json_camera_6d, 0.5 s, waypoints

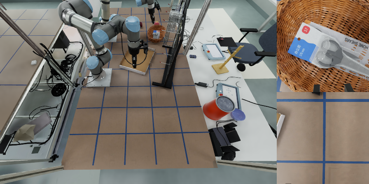R -27 -222 855, 1 48 88, 2 88 -48, 88. L 189 -909 1426, 24 46 86, 23 83 -51, 30. Camera 997, -1 -48 -87
{"right": {"position": [-0.027, -0.222, 0.855], "rotation": [1.000, -0.021, -0.005, 0.016, 0.876, -0.481], "gripper": 0.088}, "left": {"position": [0.189, -0.909, 1.426], "rotation": [0.943, -0.317, -0.097, 0.227, 0.830, -0.509], "gripper": 0.030}}

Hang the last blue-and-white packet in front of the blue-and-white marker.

{"right": {"position": [-0.027, -0.222, 0.855], "rotation": [1.000, -0.021, -0.005, 0.016, 0.877, -0.481], "gripper": 0.088}, "left": {"position": [0.231, -0.875, 1.507], "rotation": [0.570, -0.756, 0.323, 0.814, 0.465, -0.348], "gripper": 0.030}}
